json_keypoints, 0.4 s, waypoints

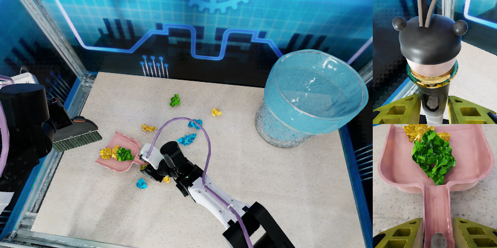R 355 173 41, 16 83 -54, 95 -27 -13, 24. L 388 378 336, 67 53 -52, 59 -80 -6, 23. Camera 174 -8 763, 45 7 -89, 13 -99 -1
{"right": {"points": [335.4, 74.1, 105.8, 333.4, 179.4, 44.0, 375.9, 167.4, 38.4]}, "left": {"points": [308.4, 314.2, 398.1, 401.1, 360.8, 334.2, 375.8, 395.2, 336.9]}}

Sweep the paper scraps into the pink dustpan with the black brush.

{"right": {"points": [364.9, 22.0, 127.6, 352.3, 133.0, 82.6, 372.3, 133.1, 81.6]}, "left": {"points": [280.2, 313.8, 398.0, 377.3, 345.4, 334.1, 369.4, 363.8, 334.4]}}
